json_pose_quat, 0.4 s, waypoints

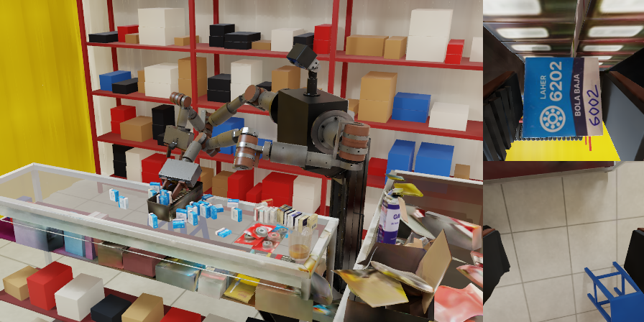R 460 -446 14, 25 2 -97, 62 -77 14, 72. L 604 117 76, 61 59 -53, -69 72 -1, 45. Camera 896 1742 801, -32 -88 -34, -94 34 0
{"right": {"position": [0.460, -0.446, 0.014], "rotation": [0.033, 0.933, 0.336, 0.122], "gripper": 0.072}, "left": {"position": [0.604, 0.117, 0.076], "rotation": [0.451, -0.328, 0.810, 0.180], "gripper": 0.045}}

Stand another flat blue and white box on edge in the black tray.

{"right": {"position": [0.461, -0.444, 0.016], "rotation": [0.033, 0.933, 0.335, 0.124]}, "left": {"position": [0.604, 0.117, 0.074], "rotation": [0.451, -0.329, 0.810, 0.182], "gripper": 0.060}}
